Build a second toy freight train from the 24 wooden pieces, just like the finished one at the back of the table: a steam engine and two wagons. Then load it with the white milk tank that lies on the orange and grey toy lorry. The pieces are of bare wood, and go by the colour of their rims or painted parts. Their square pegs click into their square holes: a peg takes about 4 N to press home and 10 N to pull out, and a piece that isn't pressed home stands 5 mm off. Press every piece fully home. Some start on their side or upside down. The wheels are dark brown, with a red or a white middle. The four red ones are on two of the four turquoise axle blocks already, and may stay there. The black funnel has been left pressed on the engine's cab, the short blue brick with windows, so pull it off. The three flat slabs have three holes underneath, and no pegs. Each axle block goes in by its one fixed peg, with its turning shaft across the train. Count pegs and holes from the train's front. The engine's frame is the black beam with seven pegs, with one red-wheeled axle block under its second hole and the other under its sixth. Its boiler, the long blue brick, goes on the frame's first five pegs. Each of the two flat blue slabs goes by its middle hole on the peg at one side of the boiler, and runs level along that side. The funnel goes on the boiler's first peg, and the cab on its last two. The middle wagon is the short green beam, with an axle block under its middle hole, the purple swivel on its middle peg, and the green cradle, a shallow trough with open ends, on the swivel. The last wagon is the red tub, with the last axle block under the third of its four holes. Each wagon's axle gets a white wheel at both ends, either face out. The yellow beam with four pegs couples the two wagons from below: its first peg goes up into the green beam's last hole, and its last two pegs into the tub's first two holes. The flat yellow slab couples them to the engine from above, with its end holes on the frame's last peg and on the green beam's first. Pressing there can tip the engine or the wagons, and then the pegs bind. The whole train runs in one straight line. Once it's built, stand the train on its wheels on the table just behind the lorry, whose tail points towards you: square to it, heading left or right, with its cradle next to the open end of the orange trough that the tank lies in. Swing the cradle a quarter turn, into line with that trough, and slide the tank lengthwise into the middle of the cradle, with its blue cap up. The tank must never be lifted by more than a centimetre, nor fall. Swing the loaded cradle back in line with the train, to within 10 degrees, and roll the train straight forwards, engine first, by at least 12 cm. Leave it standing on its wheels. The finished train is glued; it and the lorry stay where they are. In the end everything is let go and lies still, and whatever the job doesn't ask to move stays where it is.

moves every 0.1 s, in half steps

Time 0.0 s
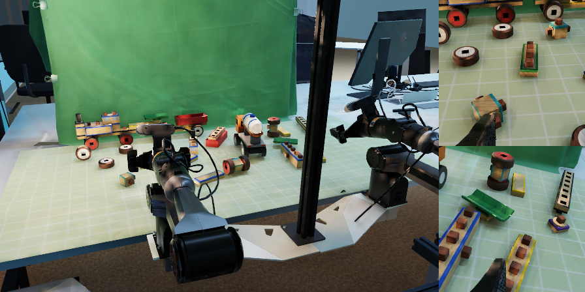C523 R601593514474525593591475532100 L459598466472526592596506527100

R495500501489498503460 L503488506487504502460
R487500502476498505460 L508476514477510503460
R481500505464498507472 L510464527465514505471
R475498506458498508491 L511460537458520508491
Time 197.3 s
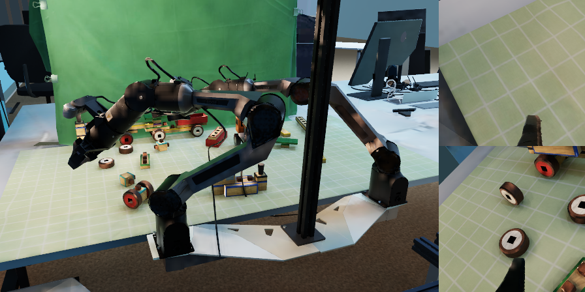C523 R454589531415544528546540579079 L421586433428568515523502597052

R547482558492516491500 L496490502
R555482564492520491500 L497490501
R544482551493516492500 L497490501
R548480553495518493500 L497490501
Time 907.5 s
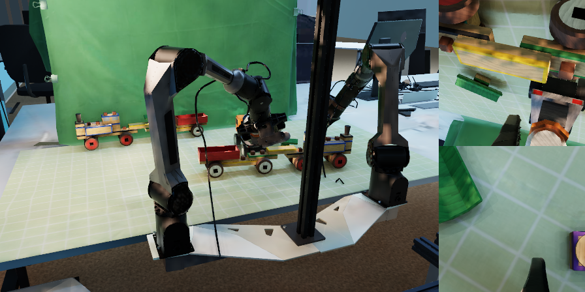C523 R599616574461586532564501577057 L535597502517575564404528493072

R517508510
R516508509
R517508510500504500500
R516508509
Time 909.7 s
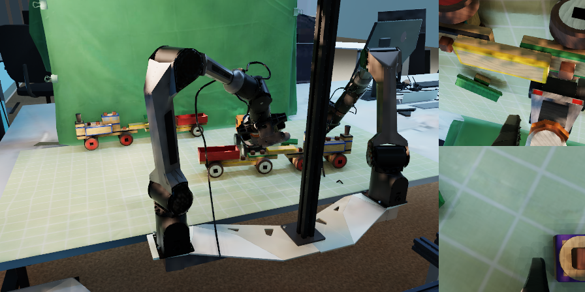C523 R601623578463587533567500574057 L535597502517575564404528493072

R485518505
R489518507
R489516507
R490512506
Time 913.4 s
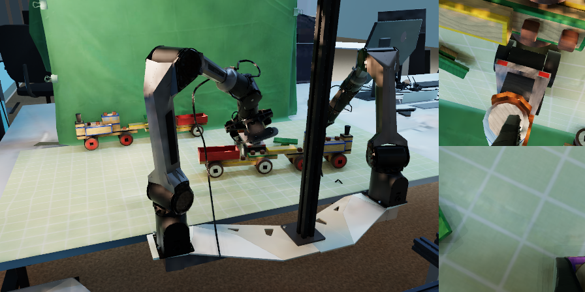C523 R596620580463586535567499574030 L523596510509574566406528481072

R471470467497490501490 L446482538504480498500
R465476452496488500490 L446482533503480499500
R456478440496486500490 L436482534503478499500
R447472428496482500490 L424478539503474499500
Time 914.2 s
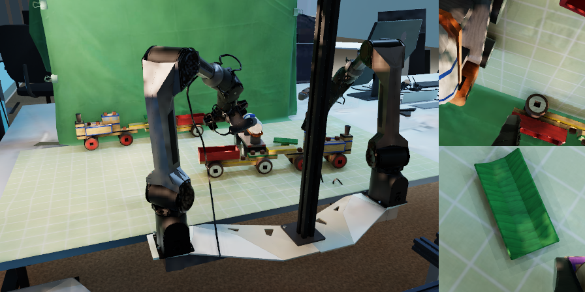C523 R582610565457585531556498583030 L503592520495572569412530463072

R461482440496486500490 L433482523503476499500
R459484439496484500490 L431482520503476499500
R455484434496480500490 L424480518503474499500
R448482426497476498490 L414478520504472498500
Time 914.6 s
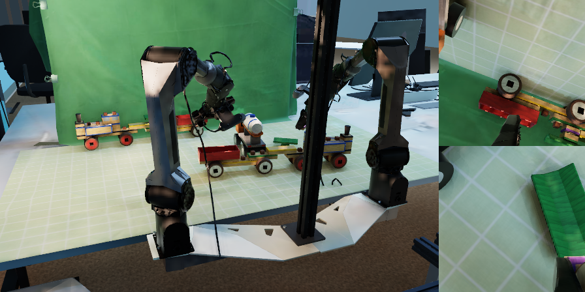C523 R574607557454585527548498588030 L493591523487571569417531453072

R459488439497482498490 L431480515503478499500
R458488441497480498490 L436482511503478499500
R454488436498478499490 L437484509503478499500
R448486430498474499490 L430482508503478499500
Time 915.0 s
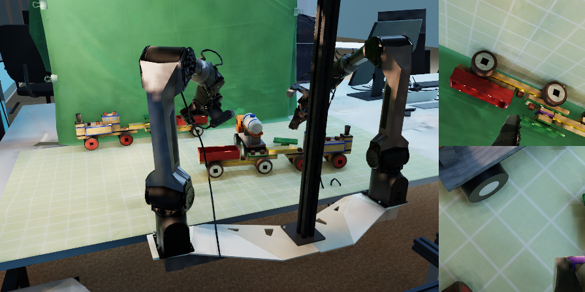C523 R566603549451585522538498593030 L483589525480570568422531445072

R460490442498480499490 L443484506503482499500
R461490440497480498490 L465488505501488498500
R460488433497478498490 L482492503500492500500
R455486423497474498490 L492492502
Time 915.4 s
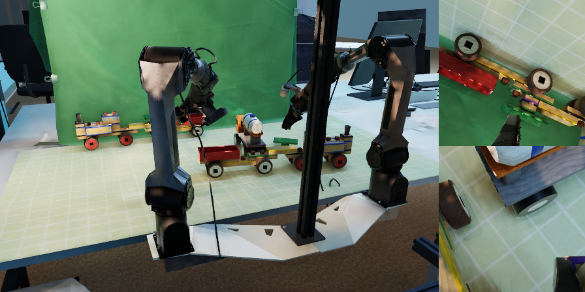C523 R558601540449584517526497596030 L477588525476569568425532442072

R467492437497478498490 L493494500
R467494437497478498490 L493496500
R464494430497476498490 L493496500
R456492421498472496490 L495496501
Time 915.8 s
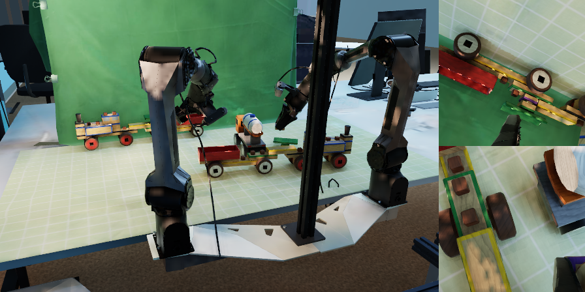C523 R550598531447584510514497599030 L477587525476570568425532441072

R468496435498478496490 L495496501
R464504442498478496490 L495496501
R455508446496476495490 L495496501
R444512444496472495490 L495496501
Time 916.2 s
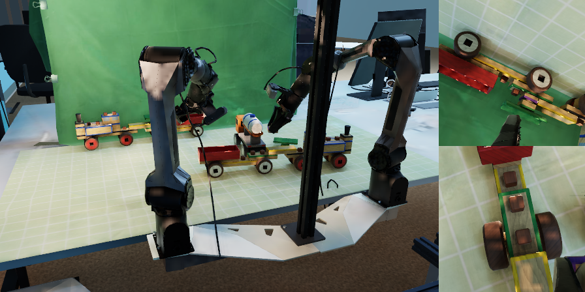C523 R542598522446584502500498600030 L477587525476569568426532441072

R455512458496478495490 L496498500
R463520464497482494490 L496502500
R470526468497484494490 L497502501
R472528472497484494490 L497502501
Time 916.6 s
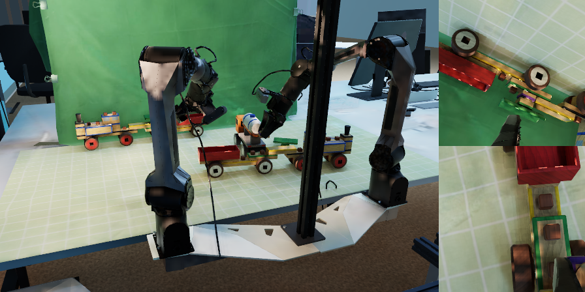C523 R535601515448585495490500599030 L476586525475569568426531440072

R478524478498488496490
R490524489499492497490 L498504499
R499524497 L500504500
R502524501 L498504499
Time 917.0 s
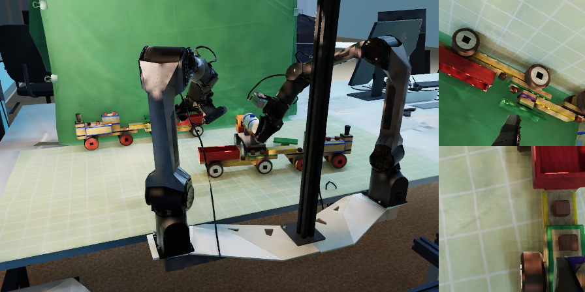C523 R533604514449586493485500599030 L476586525475569568426531440072

R504526500 L498504499
R505524499 L498504499
R505524499 L498504499
R508526498 L498504499
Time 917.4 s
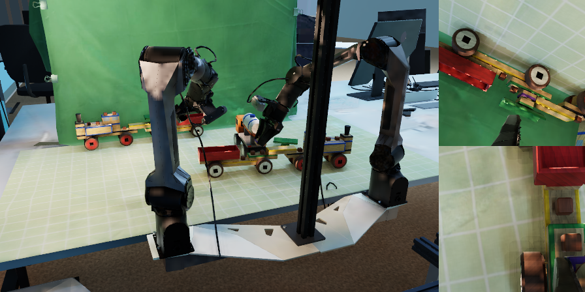C523 R533606514449586492485500599030 L476586525475569568426531440072

R508524498 L498504499
R506518497
R505512499
R505510499
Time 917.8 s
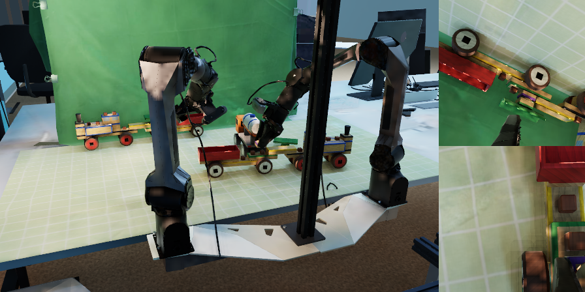C523 R533607513449586492484500599030 L477586525475569568426532440072

R505510499
R505510499
R505510499
R505510499
R504508500
R504504500
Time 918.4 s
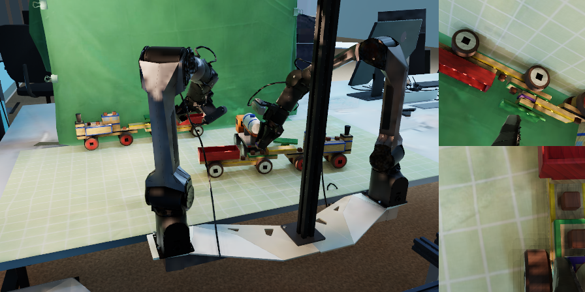C523 R534608513450586492484500599030 L477587525475570567426532440072

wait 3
R501502498500500496490
R502504497501500494490
R501506498
R501506498
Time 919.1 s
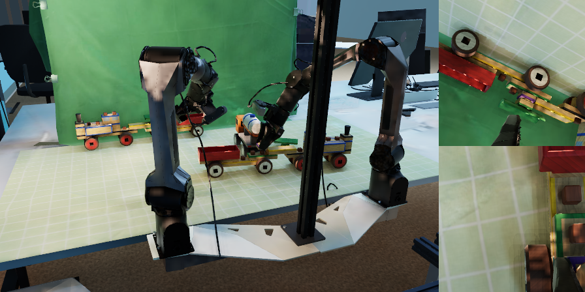C523 R534609513452587492485501599030 L477587525475570567426532440072

R498508499
R498508499
R498510499
R499510497
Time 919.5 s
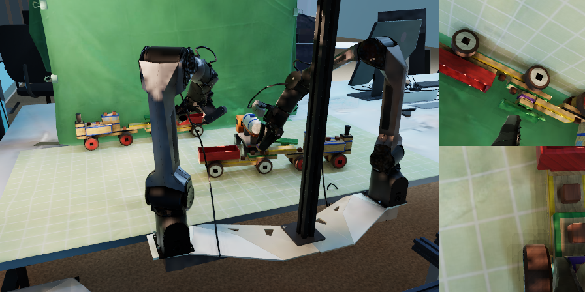C523 R534610514452587493486501599030 L477587525475570567426532440072

R499508497
R499504497
R498502496
R498500496
R498502496
R498502496
R498502496
R498500496
R498500496
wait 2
R503500499
R509500501
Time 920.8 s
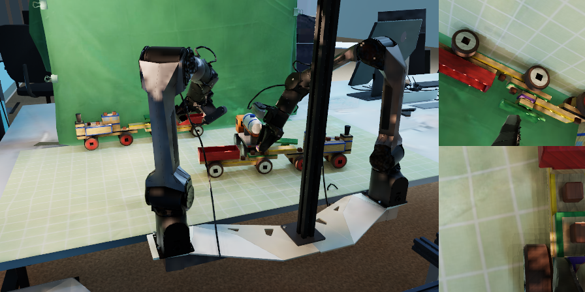C523 R534611513452588493485500599030 L477587525475570567426532440072

R509500501
R507500500
R504498500
R503498499
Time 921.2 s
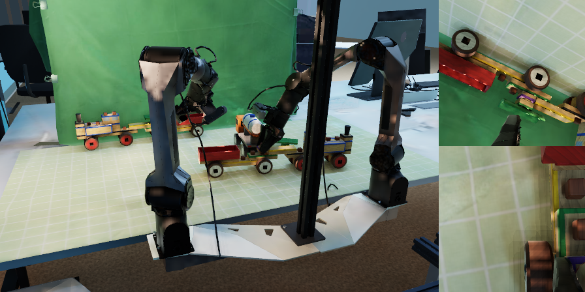C523 R535612513452588492484500599030 L477587525475570567426532440072

R503496499
R503498499
R503498499
R503498499
R503498499
R503498499
R503496499
R503498499
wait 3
R503498499
R503500499
R503504499
R502504501
R502504501
R502504501
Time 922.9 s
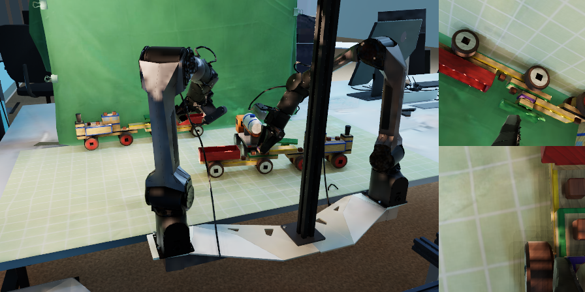C523 R535612513452587492485500599030 L477587525475570567426532440072

R503506499
R503508499
R503510499
R503510499
